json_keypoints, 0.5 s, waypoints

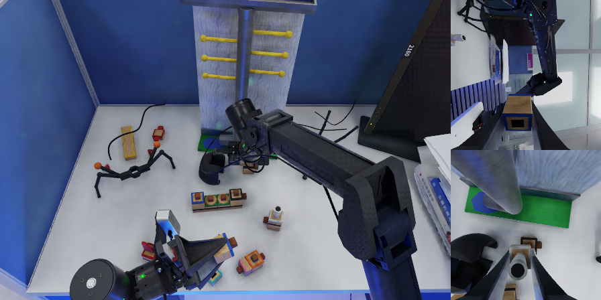R 511 -75 66, 46 3 -88, -1 -100 -4, 31. L 201 -4 219, 35 -92 16, -4 16 99, 31. Camera -2 2 703, 65 -3 -76, -3 -100 1
{"right": {"points": [455.6, -79.1, 171.7, 511.6, -49.9, 66.5, 511.1, -100.7, 64.5]}, "left": {"points": [158.9, 106.3, 199.5, 200.2, -0.2, 244.3, 202.1, -8.4, 194.1]}}

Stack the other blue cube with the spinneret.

{"right": {"points": [460.2, -86.0, 169.0, 520.8, -78.9, 65.2, 519.9, -98.8, 65.2]}, "left": {"points": [158.9, 106.3, 199.5, 200.7, -2.7, 229.0, 201.5, -5.9, 209.3]}}
